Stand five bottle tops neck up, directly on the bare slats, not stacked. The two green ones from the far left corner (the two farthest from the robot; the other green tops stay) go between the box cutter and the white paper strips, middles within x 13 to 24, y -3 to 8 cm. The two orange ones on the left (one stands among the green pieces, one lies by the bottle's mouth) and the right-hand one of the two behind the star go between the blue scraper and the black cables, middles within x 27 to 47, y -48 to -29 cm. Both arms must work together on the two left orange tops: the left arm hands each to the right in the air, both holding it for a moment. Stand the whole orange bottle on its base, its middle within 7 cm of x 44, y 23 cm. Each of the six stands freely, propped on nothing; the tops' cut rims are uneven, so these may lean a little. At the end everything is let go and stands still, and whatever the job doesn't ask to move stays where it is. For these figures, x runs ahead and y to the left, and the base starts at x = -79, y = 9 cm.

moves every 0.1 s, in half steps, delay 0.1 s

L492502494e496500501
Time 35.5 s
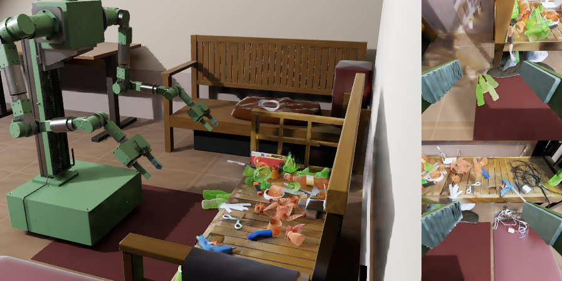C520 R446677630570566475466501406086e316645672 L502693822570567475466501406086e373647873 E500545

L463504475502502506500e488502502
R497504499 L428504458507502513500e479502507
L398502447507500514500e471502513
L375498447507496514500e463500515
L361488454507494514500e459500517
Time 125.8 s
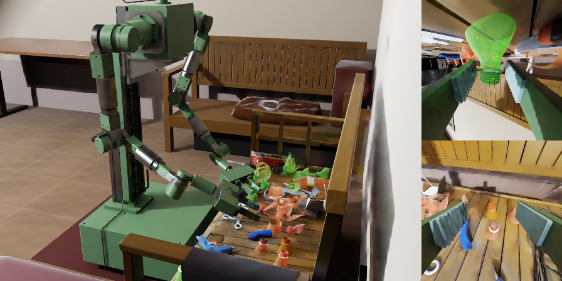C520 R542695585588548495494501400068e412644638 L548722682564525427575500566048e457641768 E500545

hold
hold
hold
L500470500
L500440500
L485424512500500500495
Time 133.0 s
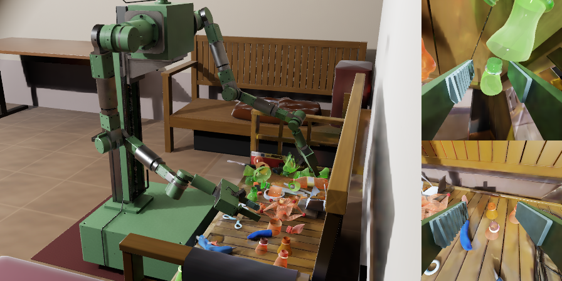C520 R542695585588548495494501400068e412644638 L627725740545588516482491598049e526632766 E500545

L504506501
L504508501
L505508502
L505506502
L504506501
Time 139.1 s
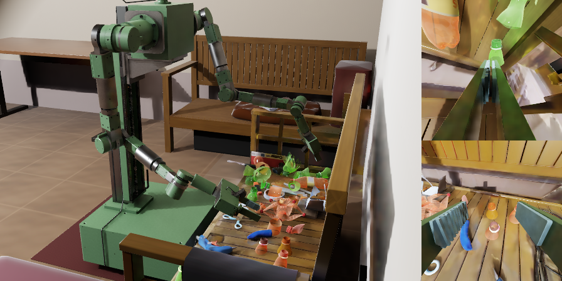C520 R542695585588548495494501400068e412644638 L628706736546587516481492598003e522632763 E500545

hold
L500500500500500500506
hold
hold
hold
L499512503497500499540
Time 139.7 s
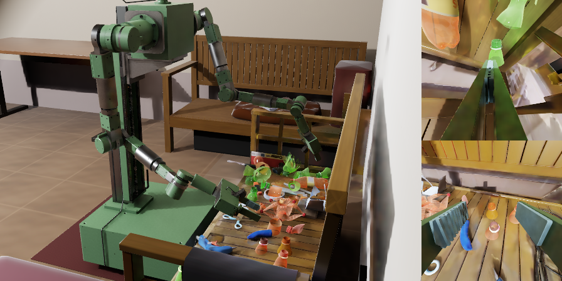C520 R542695585588548495494501400068e412644638 L628706736546587516481492598000e522633763 E500545

L496522508496500499540
L494526513496498499526
L496526512496498499506
L493526511496500499500
L495524510496500499500
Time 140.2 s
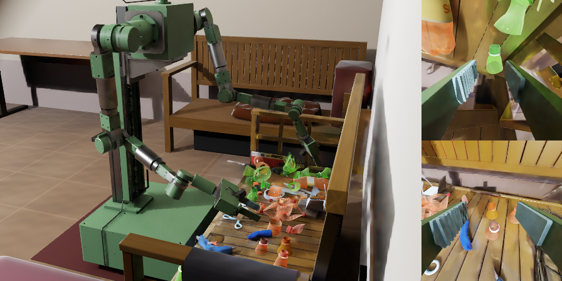C520 R542695585588548495494501400068e412644638 L627711738546588513481495598041e521634765 E500545

L495524510
L496520508497498499500e490502495
L498514505e489502491
L501512502
L504514501
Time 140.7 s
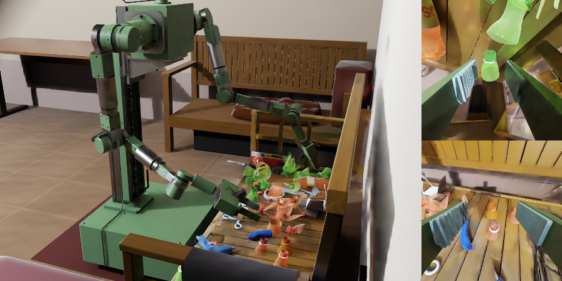C520 R542695585588548495494501400068e412644638 L626717741547588512480498598041e519635766 E500545

L505512502
L507510502
L507510502
L505510502
L504508501
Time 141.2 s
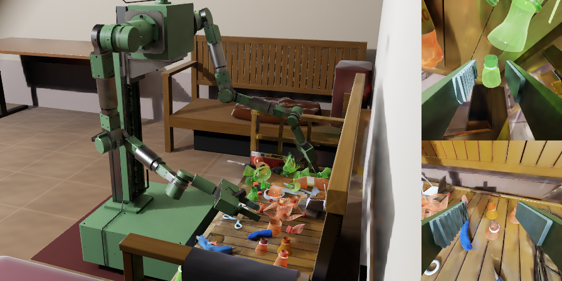C520 R542695585588548495494501400068e412644638 L627721741546588511480498598041e521634766 E500545

L504508501e502496489
L504508501e501496489
L504508501
L504506501
L504506501
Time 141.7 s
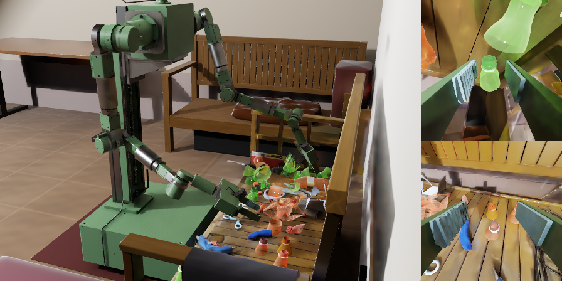C520 R542695585588548495494501400068e412644638 L628723741546588512480497598041e522633765 E500545

L504506501
L504508501
L503508503
L505506502
L503506501
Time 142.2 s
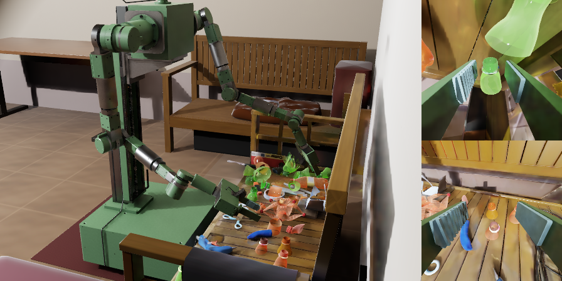C520 R542695585588548495494501400068e412644638 L628725741546588511480498598041e524632765 E500545

hold
hold
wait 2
L504502501
L506504500
L506506500
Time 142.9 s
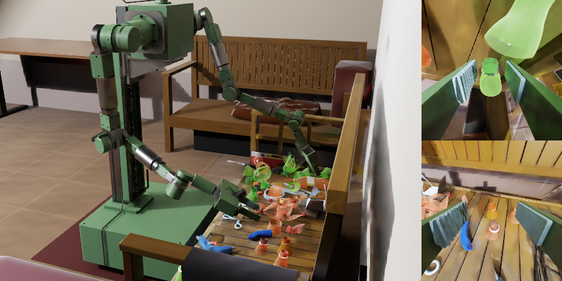C520 R542695585588548495494501400068e412644638 L629726741546588511480498598041e525632765 E500545

L506506500
L506506500
L506506500
L506506500
L506504500
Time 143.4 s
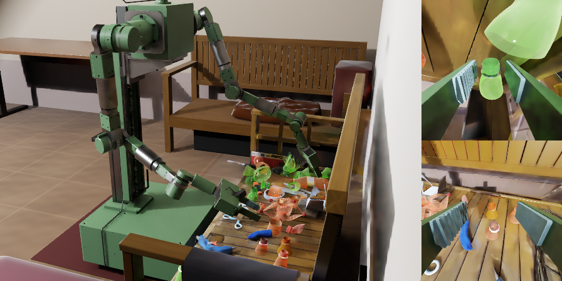C520 R542695585588548495494501400068e412644638 L630728741546588511480498598041e528630765 E500545

L506506500
L506506500
L504502501
L504504501
L504508501
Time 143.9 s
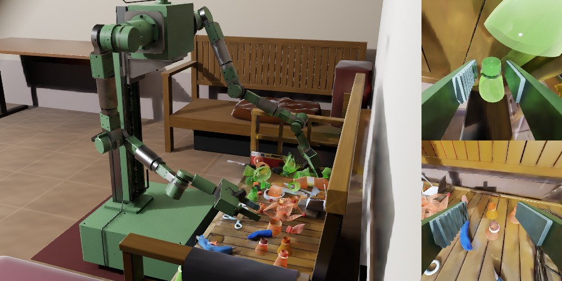C520 R542695585588548495494501400068e412644638 L632729741546588511480498598041e531628765 E500545

L504504501
L504504501
L504506501
L503504501
hold
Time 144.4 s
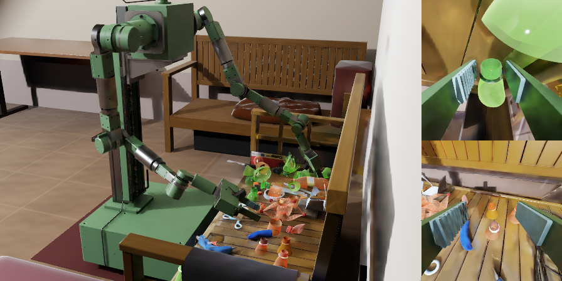C520 R542695585588548495494501400068e412644638 L633731742546588512480498598041e534626765 E500545

hold
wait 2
L500500500498500501495
L500500500498500501495
L500500500500500500492
L500500500500500500492
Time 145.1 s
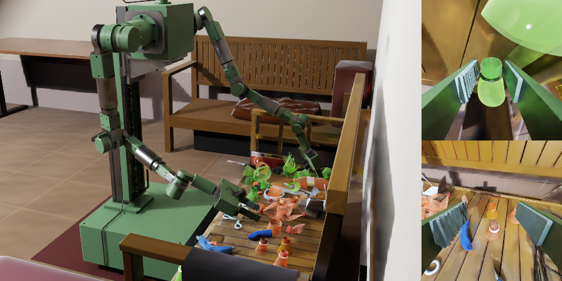C520 R542695585588548495494501400068e412644638 L633731742546588511480498598035e534626766 E500545

L500500500500500500492
L500500500500500500492
L500500500500500500492
L500500500500500500492
L500500500500500500506
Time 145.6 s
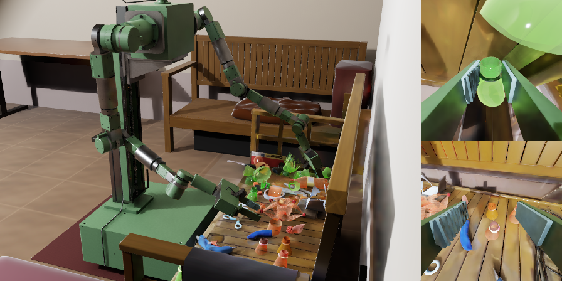C520 R542695585588548495494501400068e412644638 L633731742546588511480498598029e534626766 E500545

hold
hold
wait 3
L495464487
L492426475
L476424474
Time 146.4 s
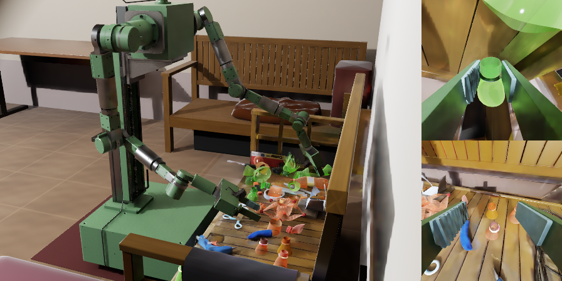C520 R542695586588548495494501400068e412644638 L634724741547588512480498598029e530628765 E500545

L477418476
L473420477
L473418477
L475418477
L475420477
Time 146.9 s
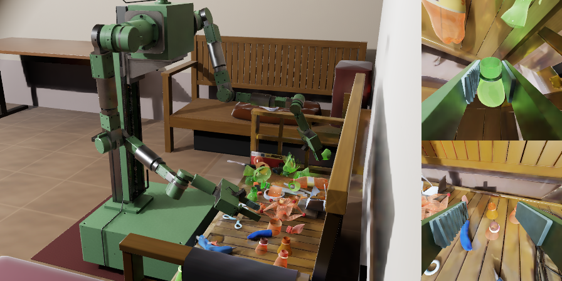C520 R542695586588548495494501400068e412644638 L628701734547588511480498598029e518633760 E500545

L475416477
L477418476e494500496
L477418476e503500501
L478416480
L487454487
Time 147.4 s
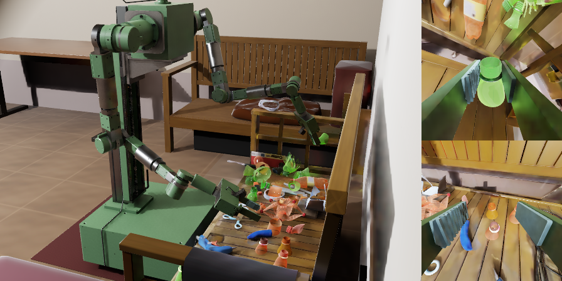C520 R542695586588548495494501400068e412644638 L621679728547588511480498598029e515633756 E500545

L496488495
hold
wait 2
L503500501e500500500
L508502510505504496500e497502503
L516502522511506490500e490508508
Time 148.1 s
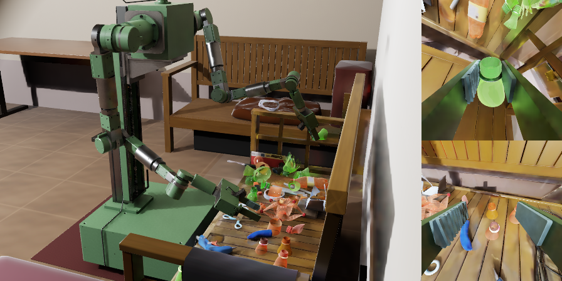C520 R542695586588548495494501400068e412644638 L620675727547588511480498598029e514633755 E500545

L522502533518508485500e487510511
L526500540526512483500e484512514
L530496545529516480500e480514515
L533490546535520478500e475518519
L533484548542524475500e470518523
